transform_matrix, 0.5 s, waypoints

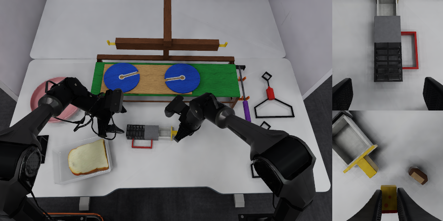R 334 -86 62, 8 12 -99, 76 -66 -2, 16. L 342 144 120, -3 -53 -85, -100 5 0, 71. Camera 13 6 849, 45 -2 -89, -1 -100 2
right matrix: 0.651 0.755 0.076 0.334 0.746 -0.655 0.117 -0.086 0.138 -0.020 -0.990 0.062; gripper: 0.016
left matrix: -0.042 -0.999 -0.030 0.342 -0.849 0.051 -0.526 0.144 0.527 0.004 -0.850 0.120; gripper: 0.071

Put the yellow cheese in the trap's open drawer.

right matrix: 0.984 0.080 0.161 0.332 0.079 -0.997 0.015 -0.022 0.162 -0.002 -0.987 0.067; gripper: 0.000
left matrix: -0.044 -0.999 -0.030 0.342 -0.848 0.053 -0.527 0.144 0.527 0.002 -0.850 0.120; gripper: 0.072
